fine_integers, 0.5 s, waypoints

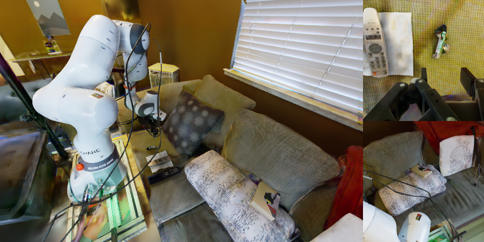R 297 353 -211, -8 6 -99, 3 100 6, 50. Camera 98 -479 517, 38 71 -59, 88 -47 -1
29735,35251,-21113,-381,-30557,-869,5002

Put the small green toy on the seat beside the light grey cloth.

29321,34608,-20821,-410,-30385,-814,5021
